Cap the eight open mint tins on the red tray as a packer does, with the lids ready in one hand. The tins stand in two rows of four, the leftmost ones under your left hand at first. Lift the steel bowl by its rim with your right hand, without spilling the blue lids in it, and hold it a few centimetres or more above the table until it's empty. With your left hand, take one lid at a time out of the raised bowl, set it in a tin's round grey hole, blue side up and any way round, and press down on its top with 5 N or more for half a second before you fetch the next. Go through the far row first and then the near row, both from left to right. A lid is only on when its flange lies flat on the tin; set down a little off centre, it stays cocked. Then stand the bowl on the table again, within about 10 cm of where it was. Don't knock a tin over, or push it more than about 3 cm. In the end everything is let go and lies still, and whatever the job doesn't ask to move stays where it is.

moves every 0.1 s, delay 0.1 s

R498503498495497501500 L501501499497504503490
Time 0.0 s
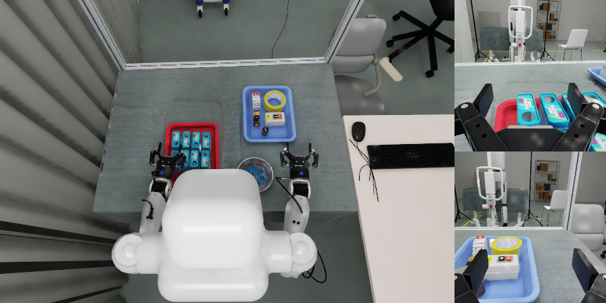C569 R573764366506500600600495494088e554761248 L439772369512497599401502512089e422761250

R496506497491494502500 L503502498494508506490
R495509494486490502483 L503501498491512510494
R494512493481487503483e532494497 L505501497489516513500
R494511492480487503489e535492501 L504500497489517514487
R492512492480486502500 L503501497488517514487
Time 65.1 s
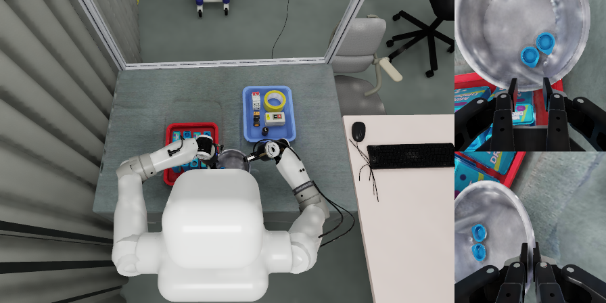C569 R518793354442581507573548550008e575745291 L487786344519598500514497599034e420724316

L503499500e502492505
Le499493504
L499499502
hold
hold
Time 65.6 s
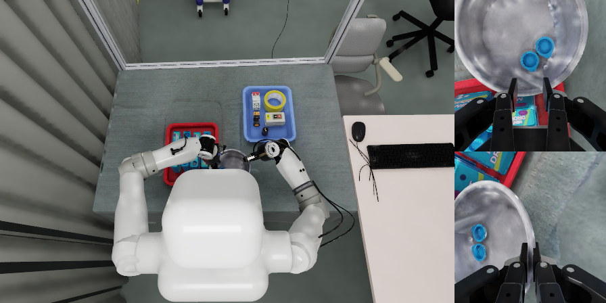C569 R518793354442581507573548550008e575745291 L489786344519598500518497598034e422722318

L509505499
L519511498
L519517496
L511520496
L504521497e507501501
L502520498e506499502
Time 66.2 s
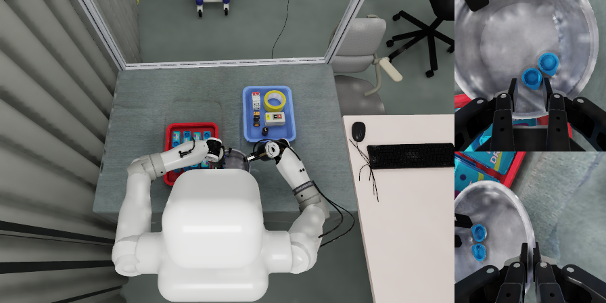C569 R518793354442581507573548550008e575745291 L494794343519598500518497598034e428725318

L500512501
L501508500
L501505499
L500503499
L501503499500501500495e501492504
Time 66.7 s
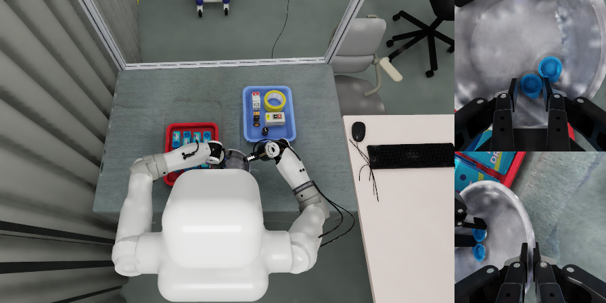C569 R518793354442581507573548550008e575745291 L495799343518598500518497598034e430725318

L501503499500501500495e501491505
L499500501501500500491
L500500501500500500493
L500500500500500500495
hold
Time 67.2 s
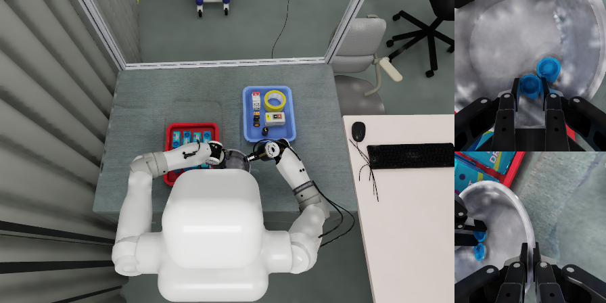C569 R518793354442581507573548550008e575745291 L495799343519598500518497598028e430723319

hold
L500500499500500500506
hold
hold
hold
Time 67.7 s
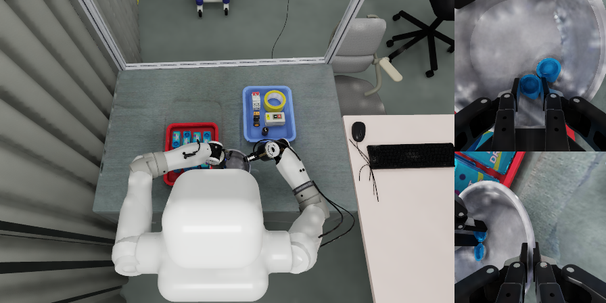C569 R518793354442581507573548549008e575745291 L495799343519598500518496598028e430723319

L500486500
L499471500
L492462505501496500500
L484462507500492501500
L467476509500482504500
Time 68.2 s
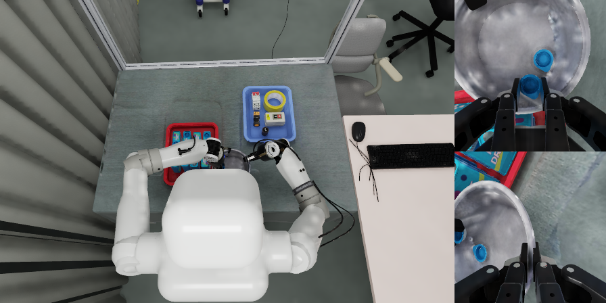C569 R518793354442581507572548549008e575745291 L492788343517598500514498599028e425719320

L455490512500474506500
L448497510498473507500
L448498509498473506500
L459500508499478505500
L468502506499482504500
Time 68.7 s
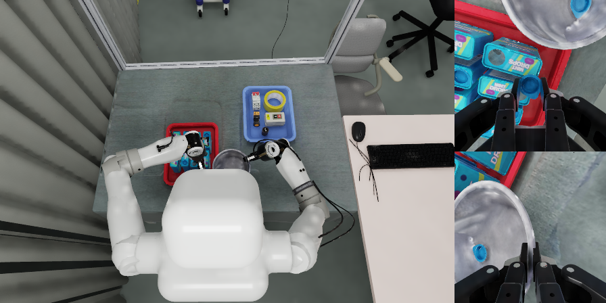C569 R518793354442581507573548549008e575745291 L469784348505600503470499595028e411715317

L484509503500491502500
L493517501e499501499
L498512500e501499501
hold
L502498501
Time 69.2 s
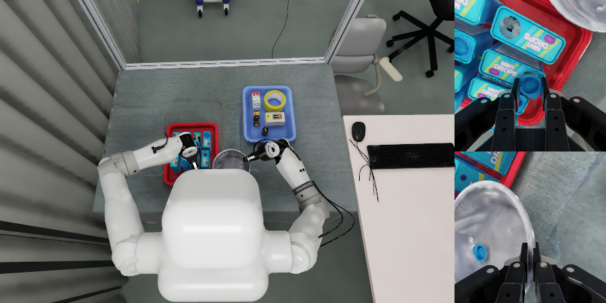C569 R518793354442581507573548550008e575745291 L462789348502600503459498591028e408716315

L502499501
L502499501
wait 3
L500501500
L500503500
L500505500
L500505499
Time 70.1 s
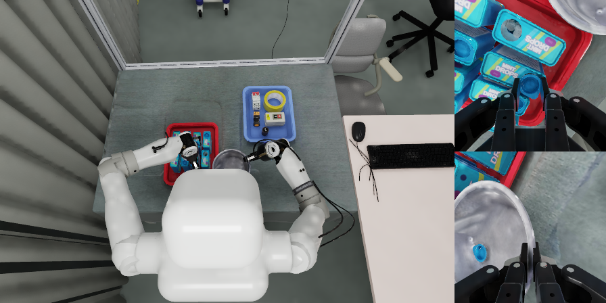C569 R518793354442581507573548549008e575745291 L462789349502600503459498591028e408716316

L501504500
L502503502
L501503501502500494500
L499503499505500489500
L495503498503499494500
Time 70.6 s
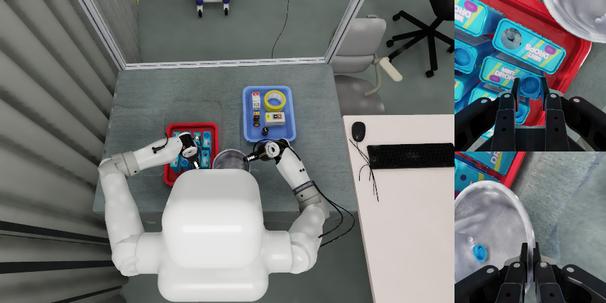C569 R518793354442581507573548549008e575745291 L464790350509599506459498591028e407716315

L496502498
hold
hold
L500500499500500500514
L499500499500500500507
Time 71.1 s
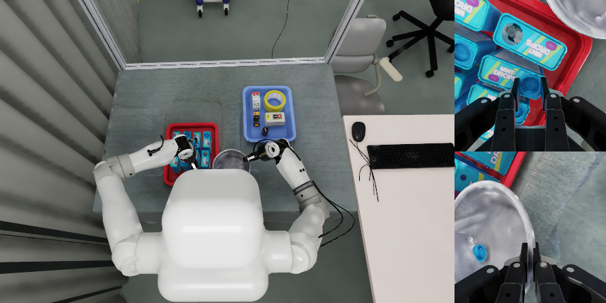C569 R518793354442581507573548549008e575745291 L463791349512599508459498591030e404717313

L499496500
L500493500
L502495502500500500474
L504498503500500500474
L503502502500500500484
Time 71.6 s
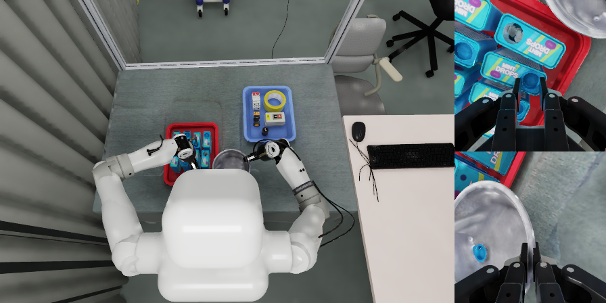C569 R518793354442581507573548549008e575745291 L463789349512599508458498591019e404716313

L502504501
L499506499
L497507496
L497505497
L497504497
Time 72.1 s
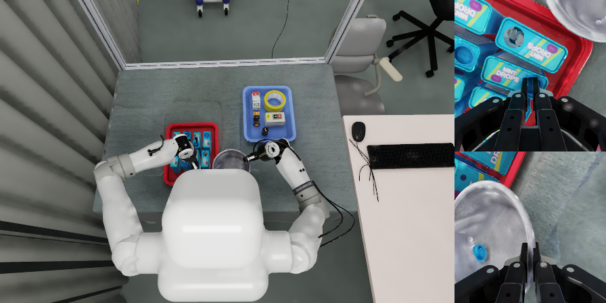C569 R518793354442581507573548549008e575745291 L464790350513599508458497591009e404717313

L497504497
L497504497
L497504497
L497504497
L498504497
L498504497
L497504497
L497504497
L498504497
L498504497
L499501498
L501497499
L504486498
L508475498500499499500
L527483493503489496512
L544496486505479495512
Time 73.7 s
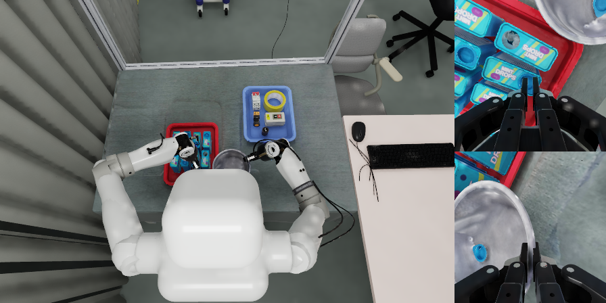C569 R518793354442581507573548549008e575745291 L467785349513599509454497589011e405716314

L554505477504479494524
L554506477504480493518
L542505482503486495510
L531503486501491496500
L515502493501496498500e512512496
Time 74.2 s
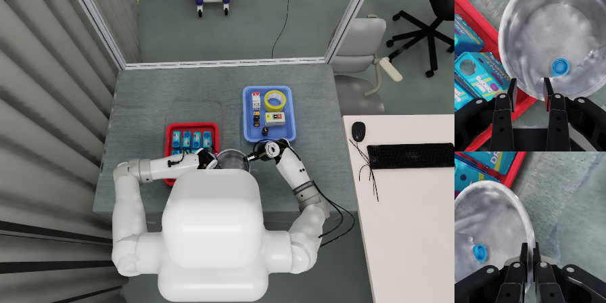C569 R518793354442581507573548549008e575745291 L489786342516596523425496566036e417725314

L506501496e504508496
L502501497
L501500499
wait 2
L512504496
L523508492
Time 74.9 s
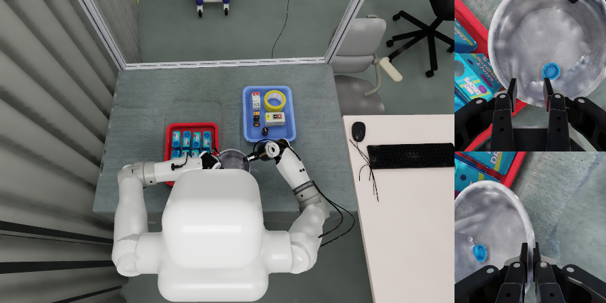C569 R518793354442581507573548550008e575745291 L492786341516596524424497565036e420729313

L522515491
L516520493
L507522496
L502522497
L500517499e503514490
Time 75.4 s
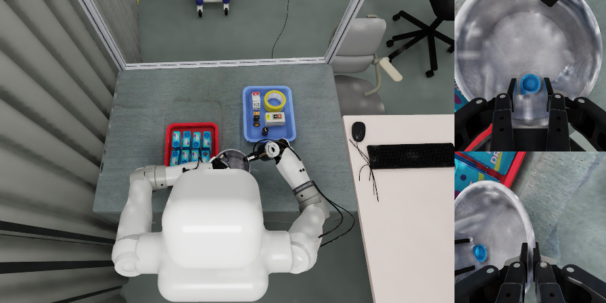C569 R518793354442581507573548550008e575745291 L500795339517596524424497565036e428733312

L500512498e503512491
L500507498
L500503500
L500502501500500500494
L500502500500500500494
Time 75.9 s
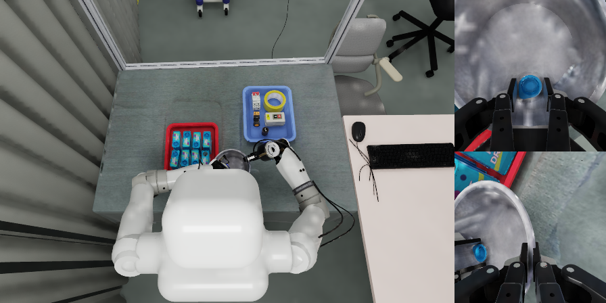C569 R518793354442581507573548550008e575745291 L500799338516596524424497565035e429737309

L500501500500500500490
L500499500500500500493
L500499500500500500494
L500500500500500500494
L500500501500500500494
L500500501500500500505
L500483500
L500467500
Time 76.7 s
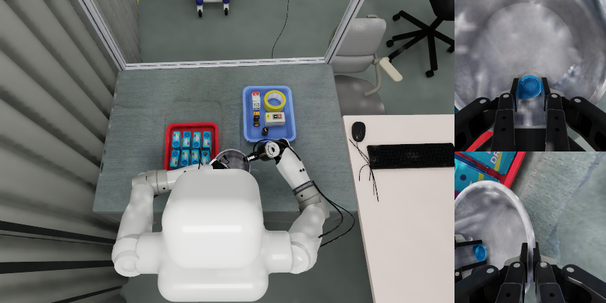C569 R518793354442581507573548550008e575745291 L500799338516596524424497565030e429737309

L488462514498501502500
L475465526496502504500
L459478541495503506500
L450493549492504508500
L452499545492502508500
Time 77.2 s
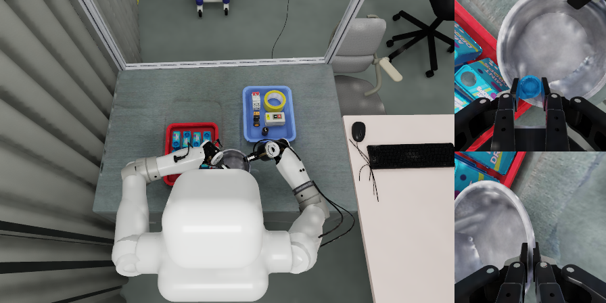C569 R518793354442581507573548550008e575745291 L488784348511599513428498570030e423726316

L460499538494502507500
L477509522497501504500
L491516510
L498513500e502499501
L498505499e500496502
